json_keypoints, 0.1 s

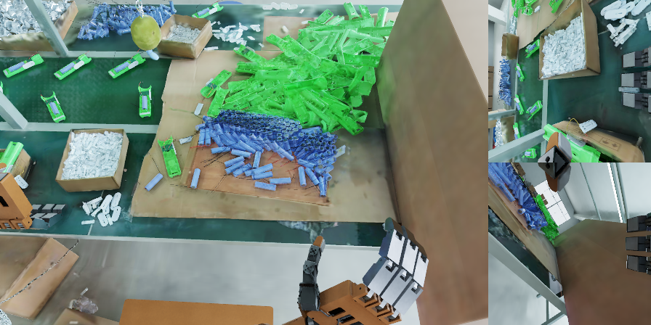R 327 -425 158, 94 3 -34, -3 100 0, 114, tips -129 -30 147, -226 -162 111, -204 -195 108, -176 -221 96. L 497 472 131, 96 15 -23, -5 -73 -68, 114, tips -133 41 141, -207 170 111, -182 201 110, -152 224 99. Camera 65 -226 884, 56 5 -83, 5 -100 -3
{"right": {"points": [213.8, -428.3, 198.4, 328.8, -491.5, 157.4, 324.5, -357.6, 157.9], "thumb": [-129.1, -30.0, 147.3], "index": [-226.4, -162.4, 111.1], "middle": [-203.7, -194.8, 107.8], "ring": [-175.6, -220.6, 95.6]}, "left": {"points": [381.6, 453.9, 159.1, 493.5, 423.0, 85.6, 500.1, 521.2, 176.8], "thumb": [-133.4, 40.9, 141.2], "index": [-207.4, 170.5, 111.0], "middle": [-182.2, 200.7, 109.8], "ring": [-152.1, 224.0, 98.6]}}

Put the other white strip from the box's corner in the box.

{"right": {"points": [212.7, -430.2, 197.7, 327.6, -493.5, 156.7, 323.3, -359.5, 157.1], "thumb": [-129.1, -29.7, 147.4], "middle": [-203.6, -194.8, 107.9], "ring": [-175.0, -220.2, 96.1]}, "left": {"points": [383.6, 453.7, 158.7, 495.3, 422.9, 85.0, 502.2, 520.8, 175.3], "index": [-206.9, 170.1, 111.3], "middle": [-181.7, 200.3, 110.2], "ring": [-151.4, 223.4, 99.1]}}
